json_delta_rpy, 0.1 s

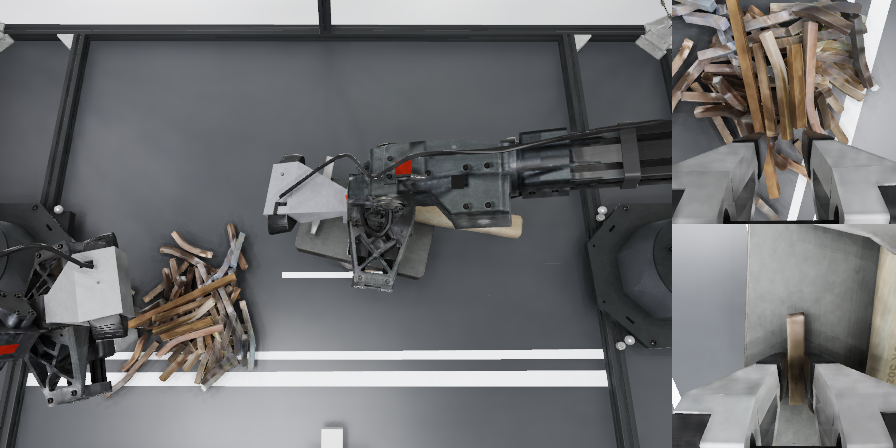R 28 -56 105, 0 -1 -100, 99 -13 0, 9. L -76 220 151, 9 -35 -93, -97 -25 0, 20. Camera -131 -13 704, 29 1 -96, 0 -100 -1

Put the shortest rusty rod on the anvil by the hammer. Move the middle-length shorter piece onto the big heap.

{"right": {"position": {"x": -0.5, "y": 0.9, "z": 0.1}, "rotation": {"roll": 0.2, "pitch": -0.2, "yaw": 0.0}, "grip": 0.00}, "left": {"grip": 0.35}}
